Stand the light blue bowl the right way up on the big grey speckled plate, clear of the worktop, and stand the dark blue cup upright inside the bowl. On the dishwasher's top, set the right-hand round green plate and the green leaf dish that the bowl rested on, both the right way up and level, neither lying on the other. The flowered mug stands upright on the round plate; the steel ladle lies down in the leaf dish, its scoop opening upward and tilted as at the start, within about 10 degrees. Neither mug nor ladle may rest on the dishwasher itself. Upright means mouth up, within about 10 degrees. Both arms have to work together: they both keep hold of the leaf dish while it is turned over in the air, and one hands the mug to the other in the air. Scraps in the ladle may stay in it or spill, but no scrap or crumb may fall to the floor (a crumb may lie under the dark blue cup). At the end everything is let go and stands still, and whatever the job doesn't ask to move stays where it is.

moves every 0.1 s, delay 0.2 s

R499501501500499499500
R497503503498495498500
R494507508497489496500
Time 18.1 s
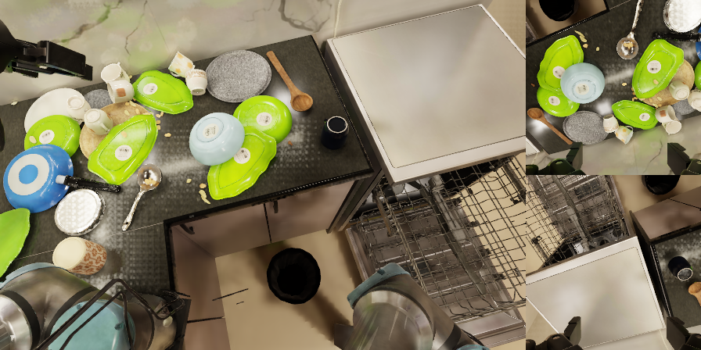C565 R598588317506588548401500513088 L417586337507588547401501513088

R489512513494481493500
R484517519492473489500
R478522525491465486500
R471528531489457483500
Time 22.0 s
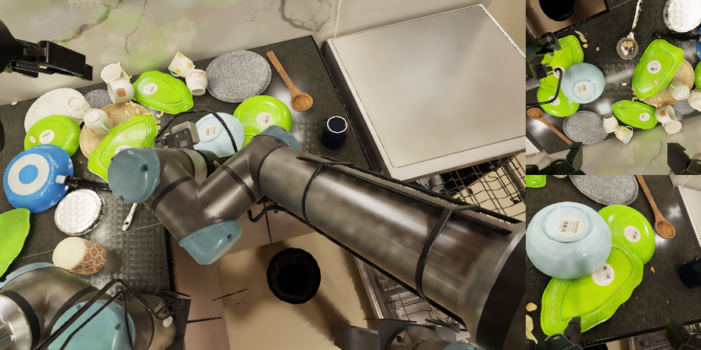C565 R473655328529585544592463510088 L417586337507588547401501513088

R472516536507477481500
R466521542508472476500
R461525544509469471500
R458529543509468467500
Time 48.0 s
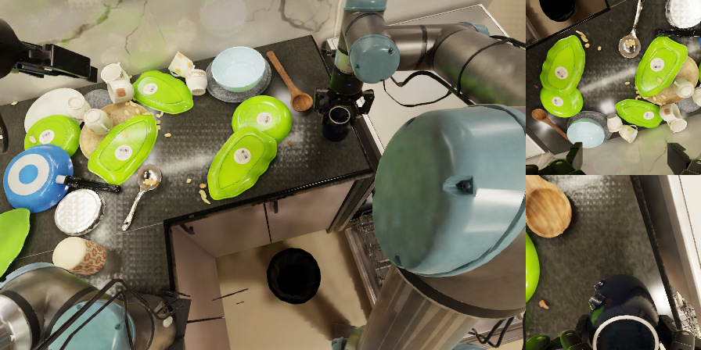C565 R540671366497598479599500489073 L420587338510587548402501519088

L570544492520550495500
L571543484524553495500
L568541476528554495500
L562537469529551496500
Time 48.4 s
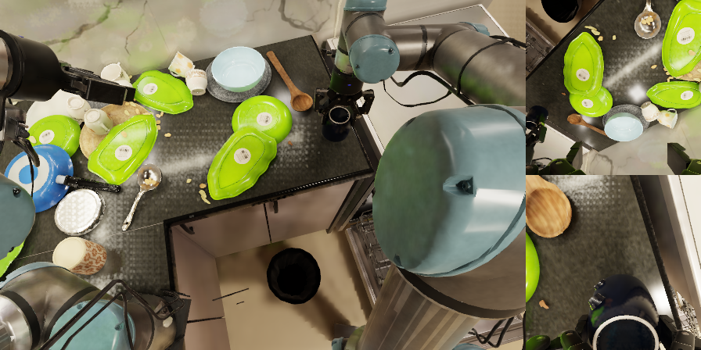C565 R540671366497598479599500489073 L434597338531581550414501550088

L552531466529546496500
L541525466526539497500
L529518472521529497500
L518511480514519498500
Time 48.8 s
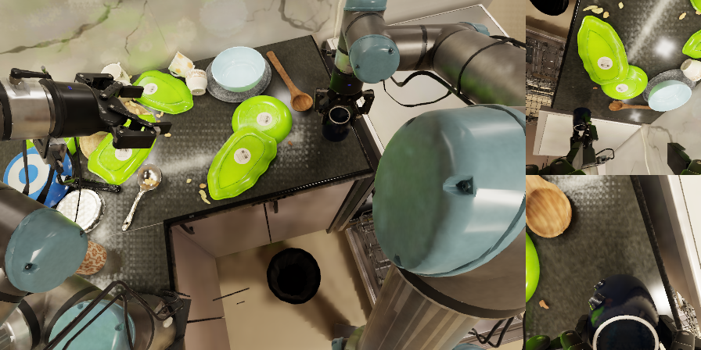C565 R540671366497598479599500489073 L449606332555568549442489581088

L510506488508511499500
L505503494504505500500
L502502497502502500500
L501501498
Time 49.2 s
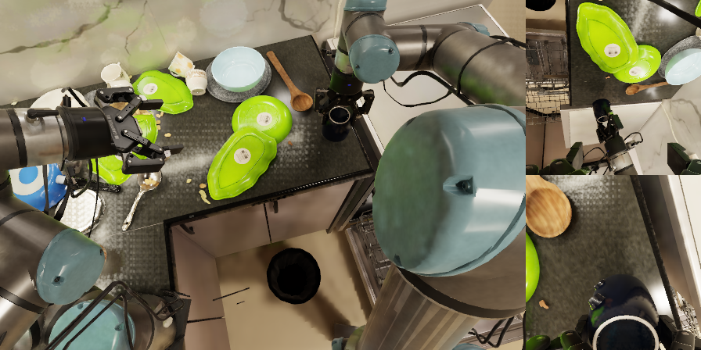C565 R540672366497598479599500489073 L455609327565560546458478588088

hold
hold
hold
hold
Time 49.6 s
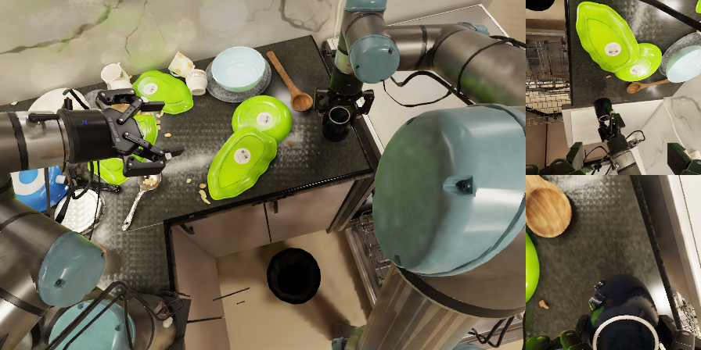C565 R540672366497598479599500489073 L455609326566559546459477588088

hold
R495498499501501501490
R478490495501505504490
R453477489501512510490
R425459481500519516490
R398441471498526523490
R414449475498522519490
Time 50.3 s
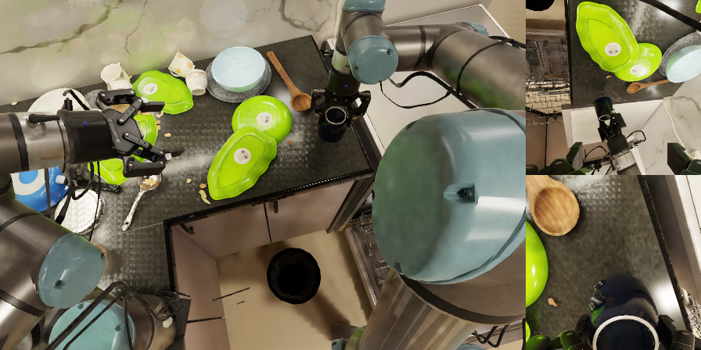C565 R535670365493598479599504485073 L455609326566559546459477588088

R400435467495525523490
R390423458491527526490
R411435465492522521490
R402422456489524525490
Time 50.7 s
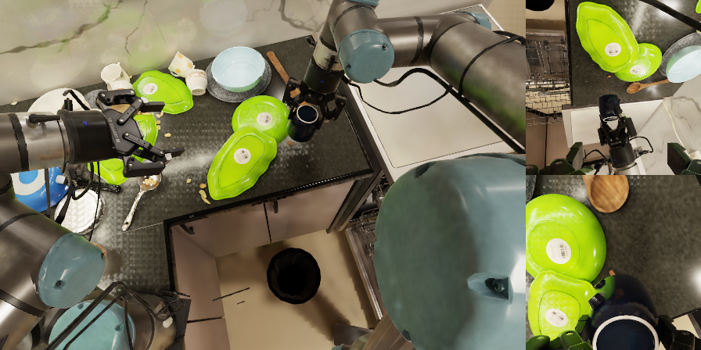C565 R513657358473594481592520466073 L455610326566559546459477588088

R400413449485524526490
R421428458487519521490
R420421452485519522490
R427421451483517521490
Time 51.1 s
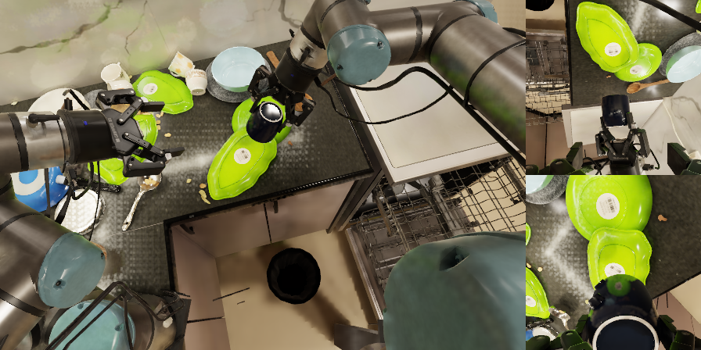C565 R489640348450585481577533446073 L455609326566559546459477588088

R434424452483515520490
R447437460486512517490
R465456472490508512490
R479473483494505507490
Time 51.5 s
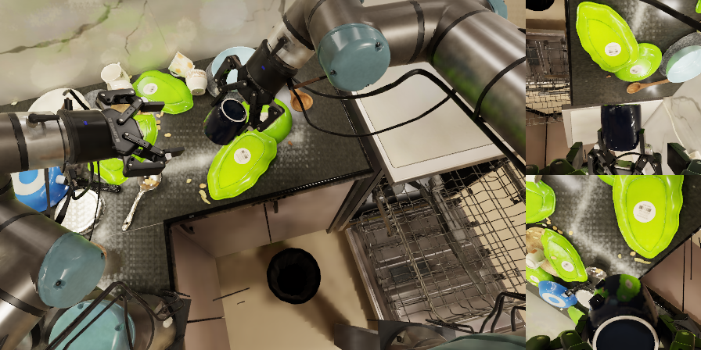C565 R471621337434572479562537431073 L455609326566559546459477588088

R489485491497502504490
R495492496
R498495498
R499497499
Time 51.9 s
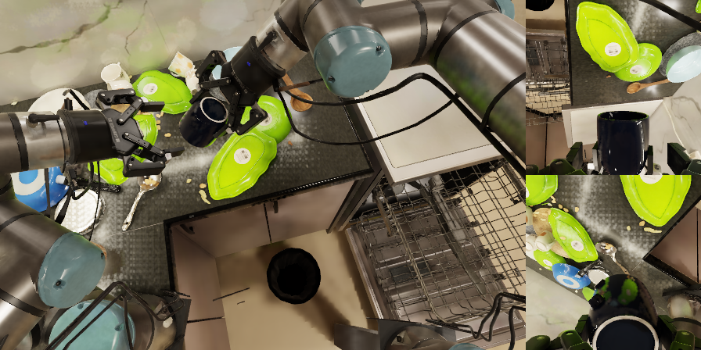C565 R465614331427565478556537426073 L455609326566559546459477588088

R500497500
R500498500
hold
hold
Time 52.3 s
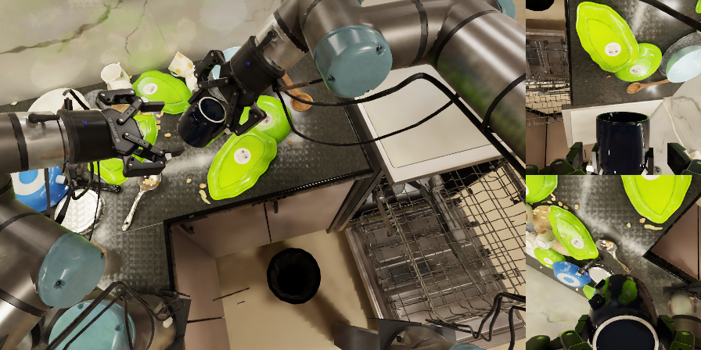C565 R464613331427564478555537425073 L455609326566559546459477588088

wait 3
R489491493
R469474478
R459465470
R464468473
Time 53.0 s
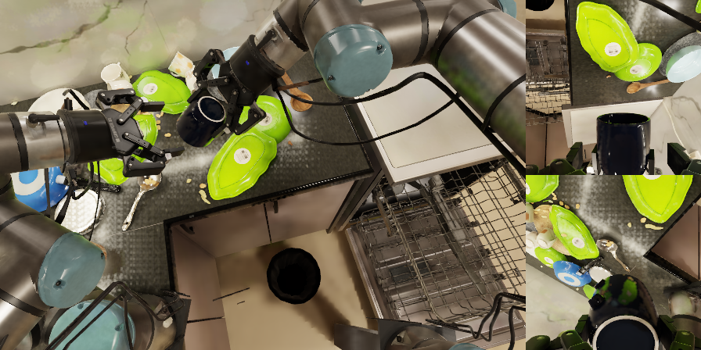C565 R464612330427564478555537426073 L455609326566559546459477588088

R474476480
R485486488
R492493494
R496497497
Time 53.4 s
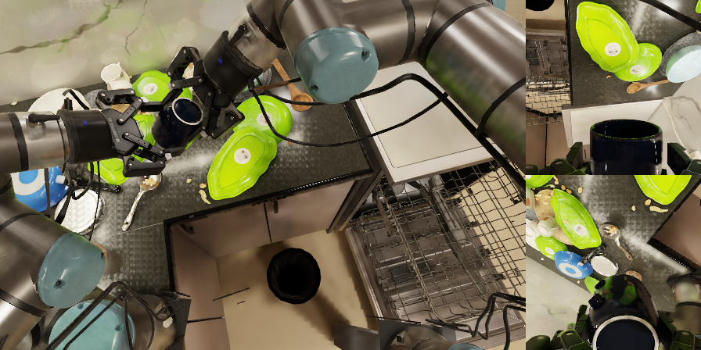C565 R455605324427565478555537426073 L455609326566559546459477588088

R498499498
hold
hold
hold
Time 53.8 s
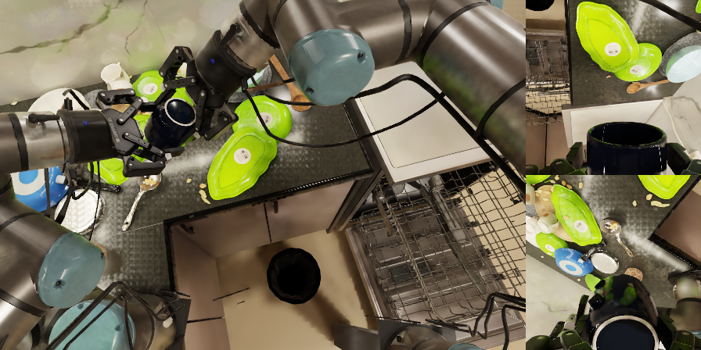C565 R454603323427564478555537426073 L455609326566559546459477588088

R501501501
R501501501
R501501501
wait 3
L500500500500500500460
L500500500500500500460
L500500500500500500460
hold
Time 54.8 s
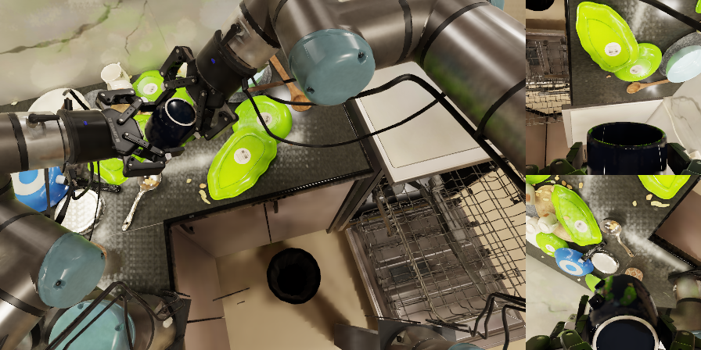C565 R454603323427564478555537426073 L455609326566559546459477588088

L500500500500501500460
L500500500500501500460
R500500500500500500515 L500500500500501500460
R501499500500500500515
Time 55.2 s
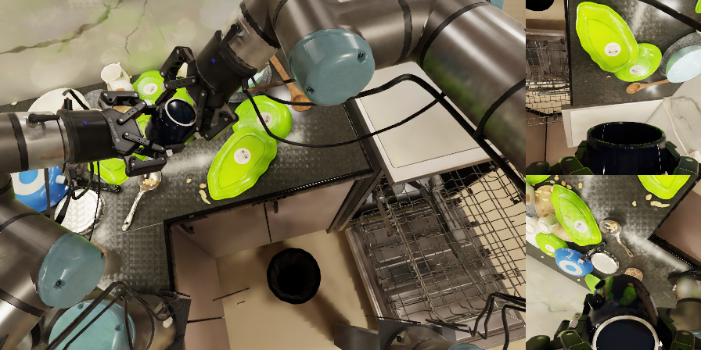C565 R454603323427564478555537425073 L455609326566559546459477588076

R504495501500500500515
R508490501500500500515
R512485502500500500515
R514482502
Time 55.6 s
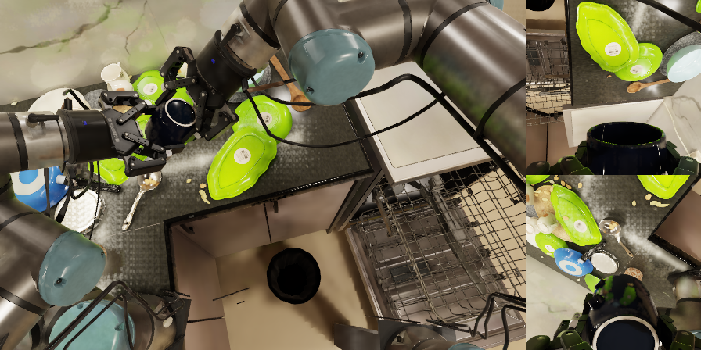C565 R454603323427564478555537425079 L455610326566559546460477589076

R513483501
R514483501
R514483501
R515482502
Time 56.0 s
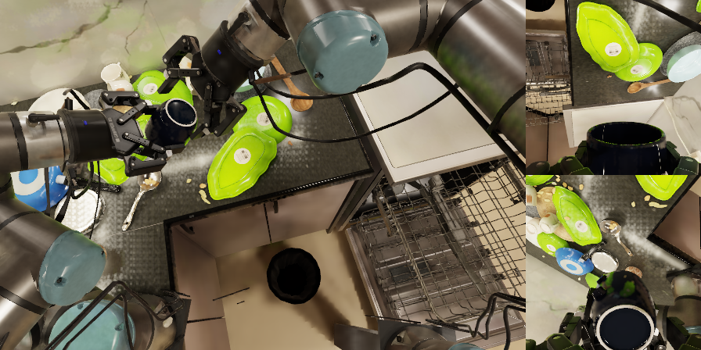C565 R457600324427564477555537425087 L455610326566559545460477589076

R516481502
R514483502
R511490502507497499500 L500499500491491493490
R508497502514494499500 L500499500482483487490
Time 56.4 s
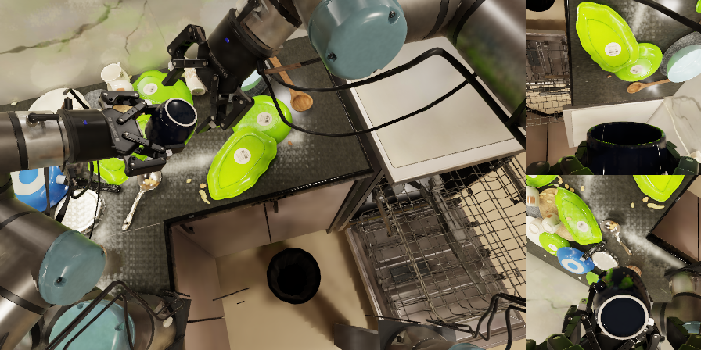C565 R460596324427564477555537425087 L455610326566559546460477589076

R505503502521491498500 L500499500467471477490
R504507503525489498500 L500500499456461470490
R502510502527488498500 L500501499447453464490
R502511502528487498500 L500501499442449460490
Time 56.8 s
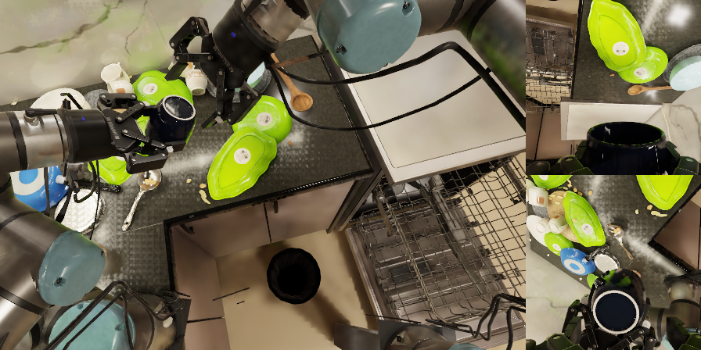C565 R462594325428567481558543431087 L455609326566559546448493585076

R501511502529487498500 L500501499439446458490
R501511502529487498500 L500501499437444457490
R501511502529487497500 L500501500435442456490
R502512503529487497500 L500501500433441454490
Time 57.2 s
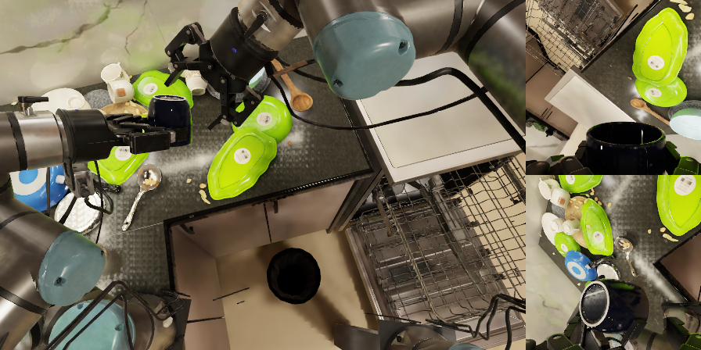C565 R463597326431571489565556449087 L455609326566559546426544551076

R502512503529487497500 L500501500431439453490
R502512503529487498500 L500502499429438452490
R502511502528487498500 L500502499428437451490
R501511502528487498500 L500502499427436450490
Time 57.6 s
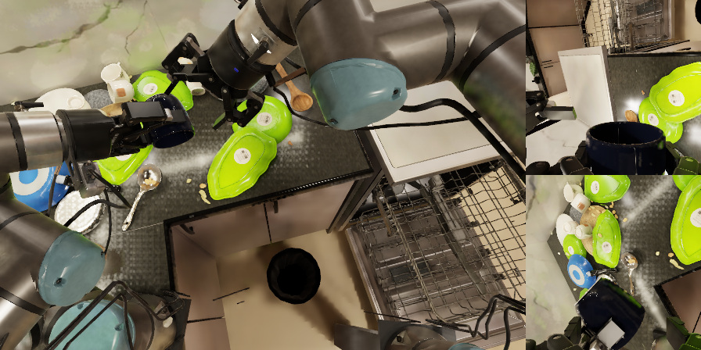C565 R463600327433574500571564471087 L455609326566559546437577491076

R501511502528487498500 L500502499429437451490
R501511502529487497500 L500502499430438452490
R501511502529487497500 L500501499436443456490
R501511503529487497500 L500501500441448460490
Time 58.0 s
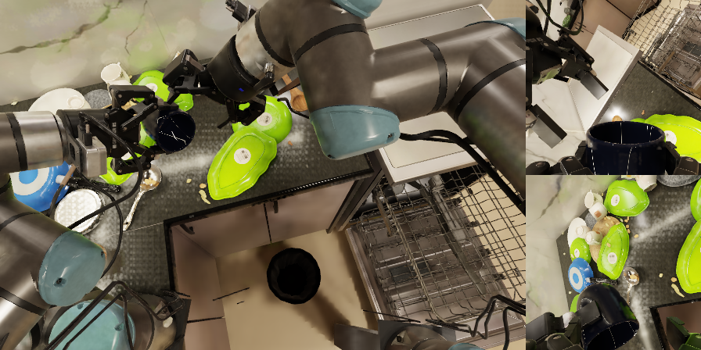C565 R463602327433574510574567495087 L455609326566559546479574436076

R499511502522490498500 L500501500455460469490
R497510500515493499500 L500501500468472478490
R496510499509496499500 L500501499481483487490
R495509499504498500500 L500501499490491493490
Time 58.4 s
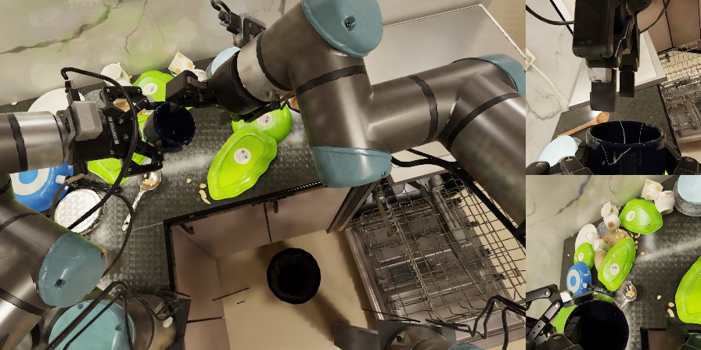C565 R463605328433572520574564518087 L455609326567559546528537412076

R494509499 L500501499495496497490
R494509499 L500501499498498499490
R495508499 L501502499
R495507499 L501502500
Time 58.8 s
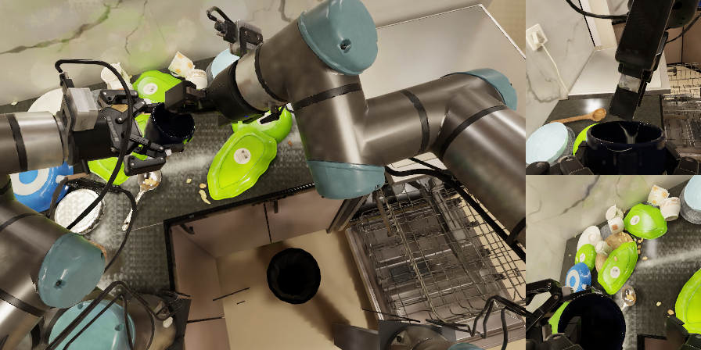C565 R462607328433571522574563523087 L455609326566559546540524412076

R496507499 L500502500
R496506499
R496506499
R497505499
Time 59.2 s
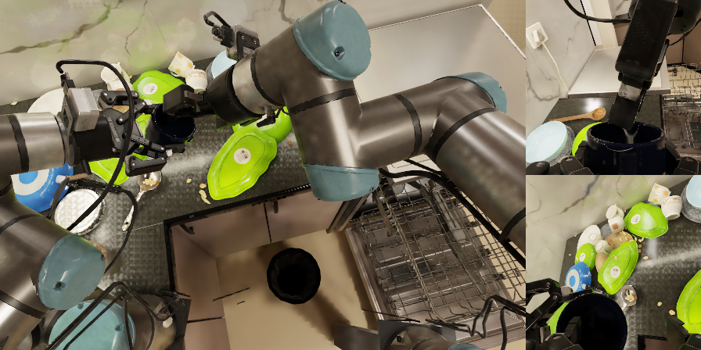C565 R461608328433571522574563523087 L455609326566559546541523412076

R497505499
R497505499
R497505499
R497505499
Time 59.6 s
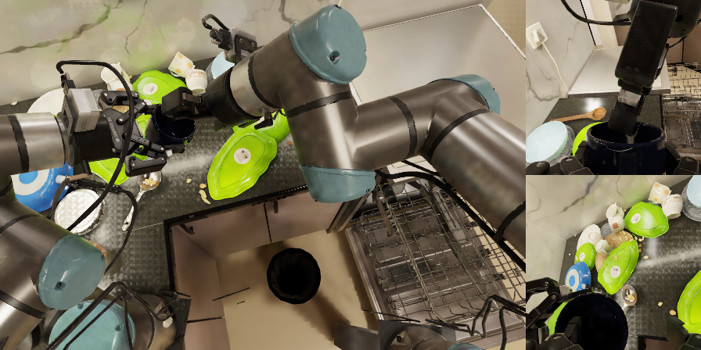C565 R460609328433571522574563523087 L455609326566559546541524412076

R498505499
R498505499
R498504499
R498504499
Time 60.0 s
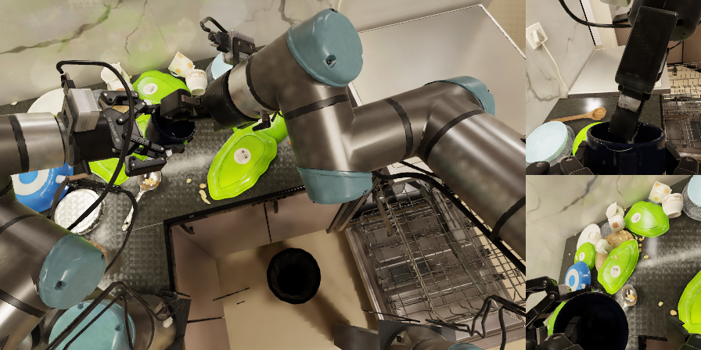C565 R460610328433571522574563523087 L455609326566559546540524412076

R497504499
R498504499
R498503499
R499503500
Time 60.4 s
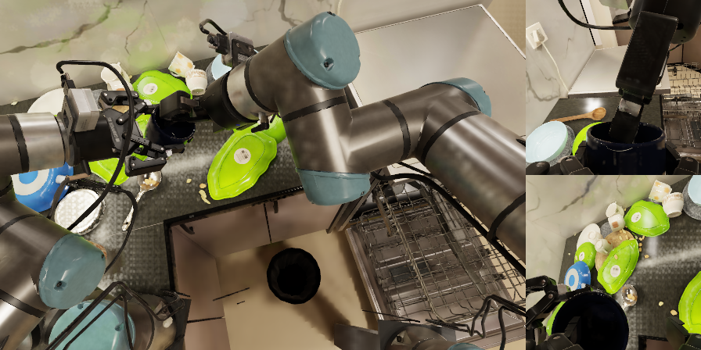C565 R459611328433571522574563523087 L455609326566559546541524412076

R500502500
hold
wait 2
R500501499500500500460
R501500500500500500460
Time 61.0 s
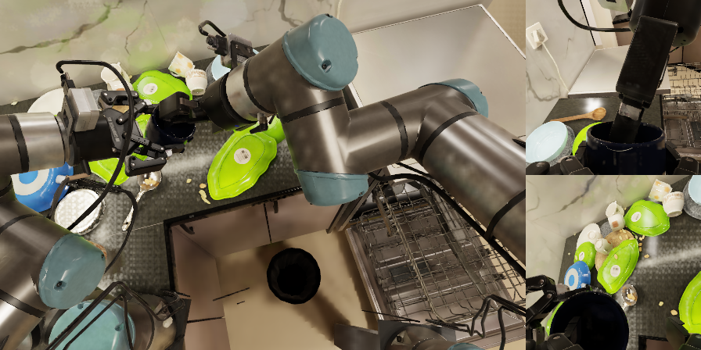C565 R459611327433571522574563523087 L455609326566559546541524412076

R500500500500500500460
hold
R500499500500500500460
R500499500500500500460
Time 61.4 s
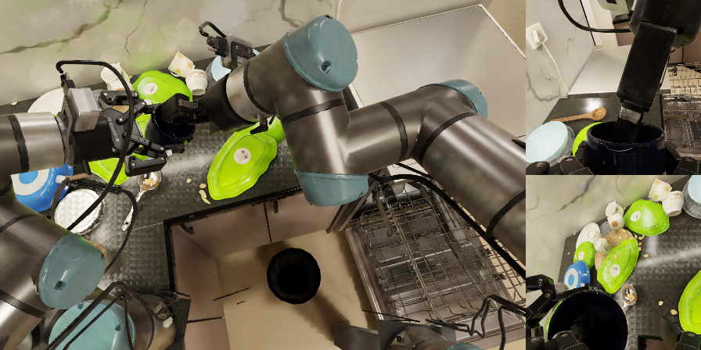C565 R459612327433571522574563523071 L455609326566559546541524412076

R500499500500500500460
R500499500500500500460
R500499500500500500460
R500499500500500500469
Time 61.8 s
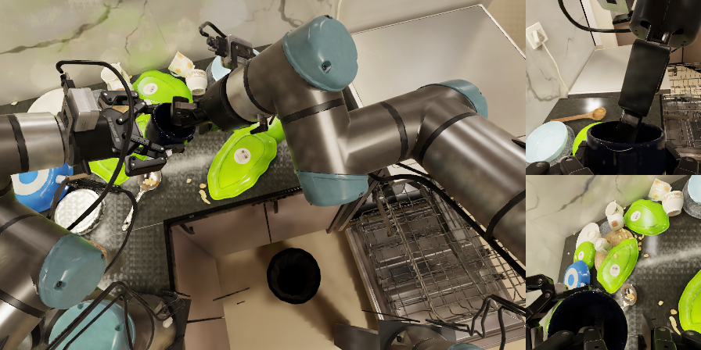C565 R459612327433571522574563523037 L455609326566559546541524412076

R500499500500500500484
R500499500500500500491
R500499500501500500491
R500500500501500500491 L500500500500500500514
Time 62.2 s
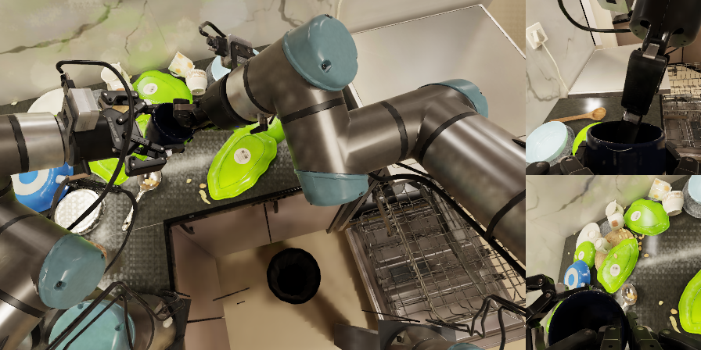C565 R459611327433571521574563523010 L455609326566559546541524412076

L500499499500500500512
L500500499500500500512
L500500499500500500512
L500500499499500500511
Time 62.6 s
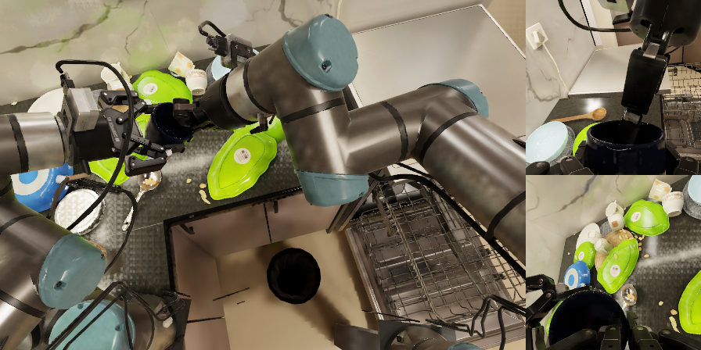C565 R459611327433571522574563523009 L455609326566559546541524412076

hold
hold
hold
hold
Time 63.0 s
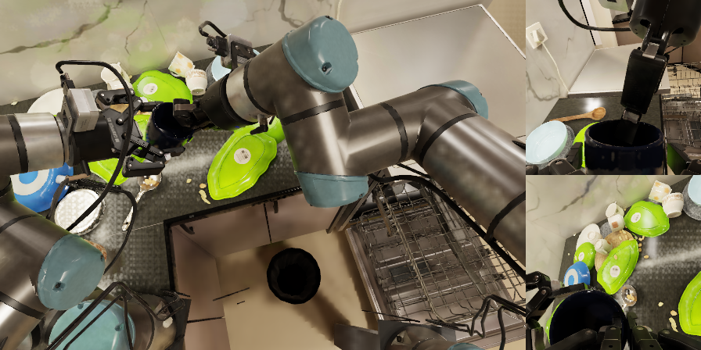C565 R459611327433571522574563524009 L455609326566559546541523412088

hold
R510509508
R529526521
R540535527
R536531524
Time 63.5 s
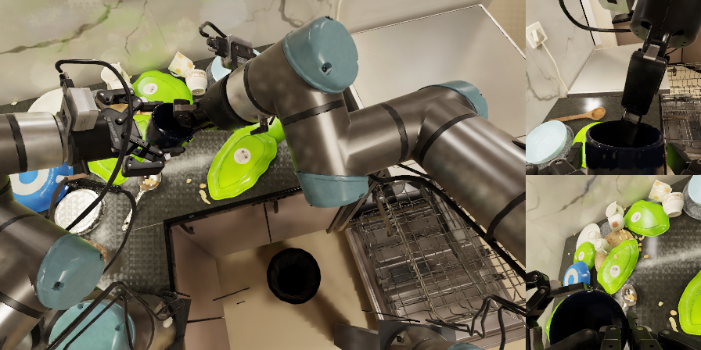C565 R459612328433571522574563524009 L455609326566559546541523412088

R526522517
R515513510
R508506506
R503503503
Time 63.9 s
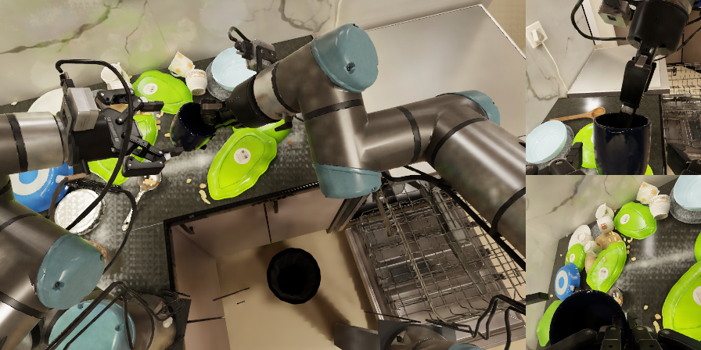C565 R467619333433571522574563523009 L455609326566559546541523412088

hold
R498498499
R497498498
R497497498
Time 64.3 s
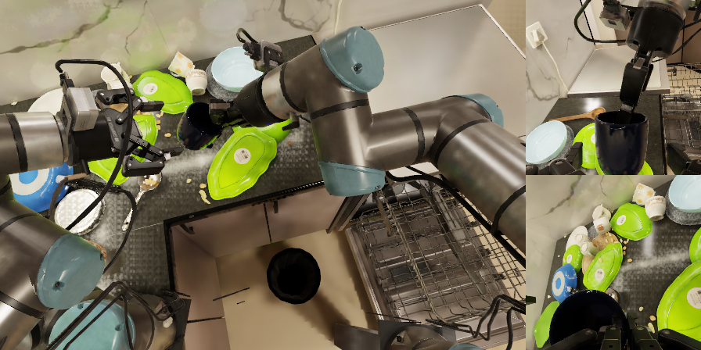C565 R470621335433571522574563523009 L455609326566559546541523412088

R497497498
R498497499
R499498500
hold
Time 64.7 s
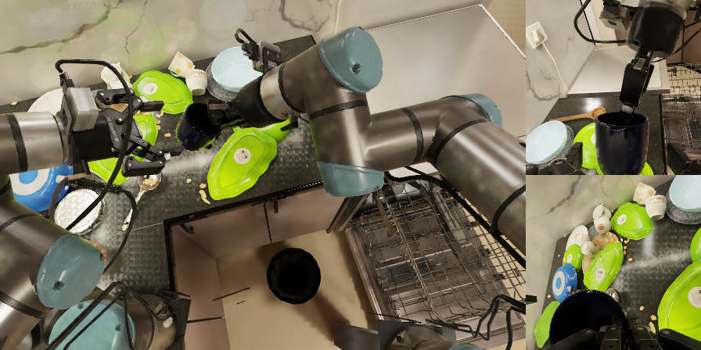C565 R469621334433571522574563523009 L455609326566559546541523412088

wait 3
R501501504499500499492
R502502515499501497492
R502503531499502495492
R503507551499504491492
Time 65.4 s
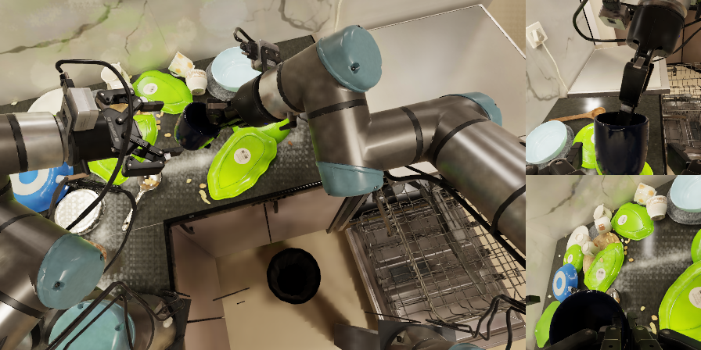C565 R469620334433571522574563523009 L455609326566559546541523412088

R503510572499505488492
R504515590499507485492
R505521605499508482492
R507527617498509479492
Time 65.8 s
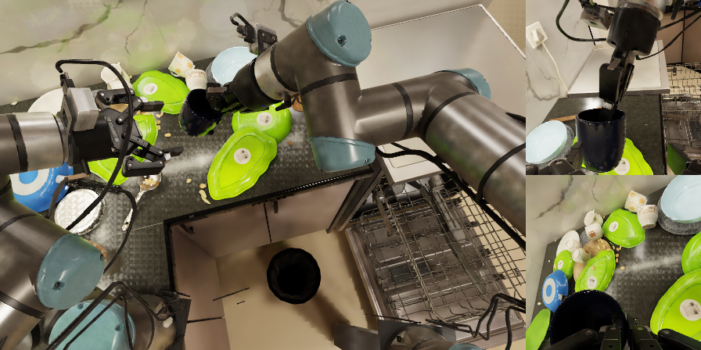C565 R469621345438575523579558521009 L455609326566559546541523412088

R508534624498509477492
R507529596499507482492
R508535597499507481492
R508540597499507480492
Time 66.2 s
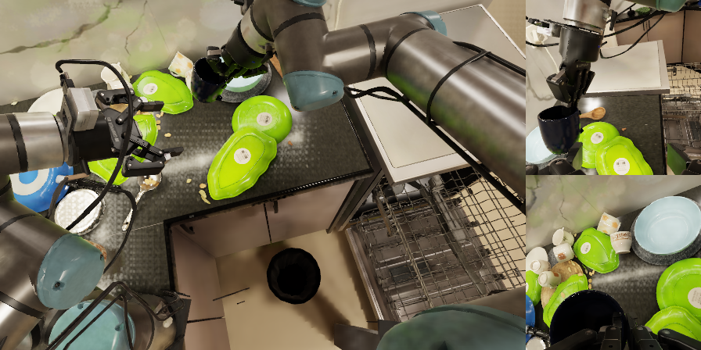C565 R471626372453584526588545514009 L455609326566559546541523412088

R510548603500508478492
R511554605500508477492
R512557600500508477492
R512558590500507478492
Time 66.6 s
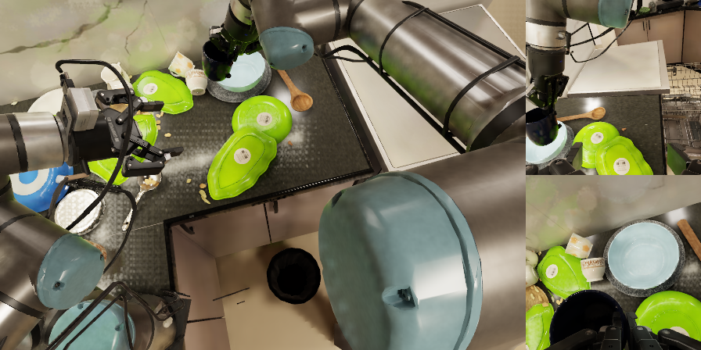C565 R473635396469591528595530509009 L455609326566559546541523412088

R512555578500506479492
R511550564500505482492
R509542550501504485492
R506532535501503489492
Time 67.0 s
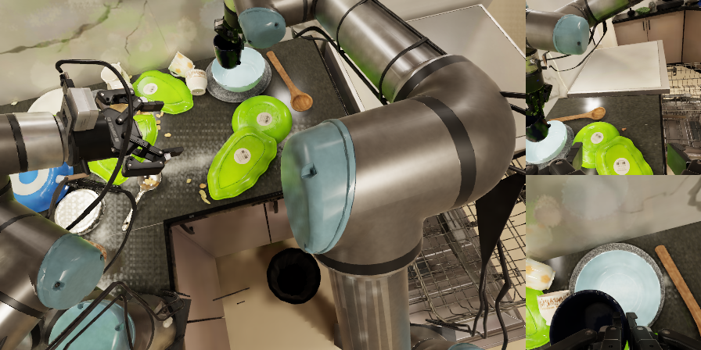C565 R476648418488595530599512503009 L455609326566559546541523412088

R504522522500502493492
R502514512500501496492
R501509506
R500505503
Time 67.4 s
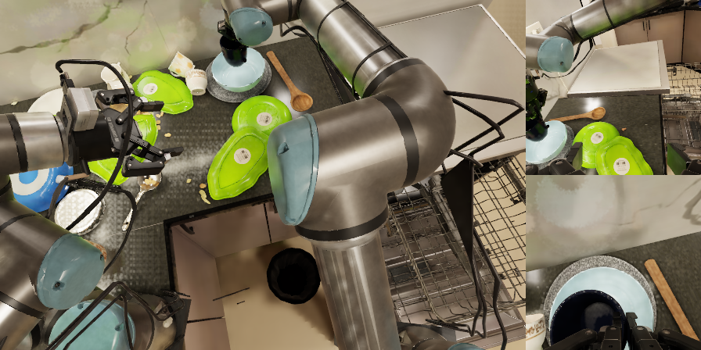C565 R478656428499595531600501500009 L455609326566559546541523412088

R500504501
R499503500
R499503500
R499502500
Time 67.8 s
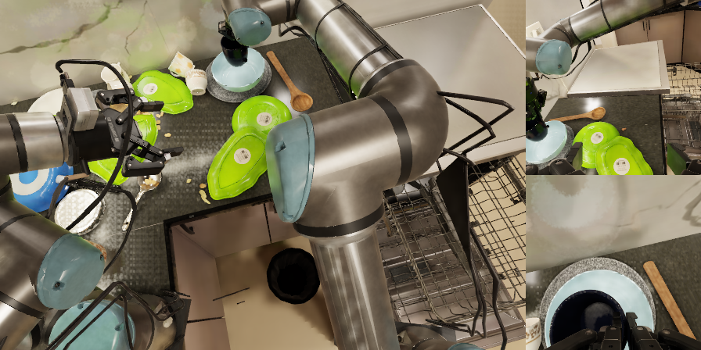C565 R478657429500595531600500500009 L455609326566559546541523412088

hold
hold
hold
hold
